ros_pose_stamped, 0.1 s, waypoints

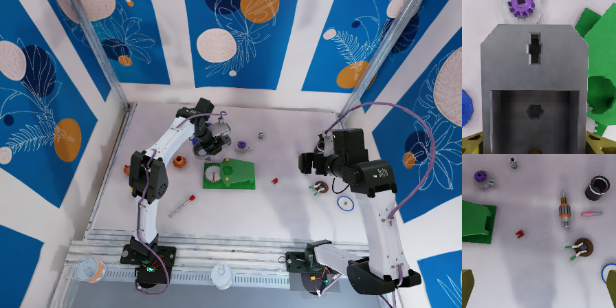R 245 -265 347, 63 7 -77, 11 -99 0, 93. L 421 90 158, 18 -35 -92, -87 -49 2, 54. Camera -165 18 991, 55 0 -84, 4 -100 3
right_pose: {position: {x: 0.2453, y: -0.2651, z: 0.3468}, orientation: {x: -0.941, y: -0.051, z: -0.335, w: 0.020}}
right_gripper: {position: 0.0930}
left_pose: {position: {x: 0.4208, y: 0.0895, z: 0.1577}, orientation: {x: 0.848, y: -0.491, z: 0.170, w: 0.110}}
left_gripper: {position: 0.0540}

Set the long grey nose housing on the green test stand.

right_pose: {position: {x: 0.2453, y: -0.2648, z: 0.3466}, orientation: {x: -0.941, y: -0.048, z: -0.335, w: 0.021}}
left_pose: {position: {x: 0.4078, y: 0.0344, z: 0.1605}, orientation: {x: 0.849, y: -0.482, z: 0.188, w: 0.102}}
left_gripper: {position: 0.0437}
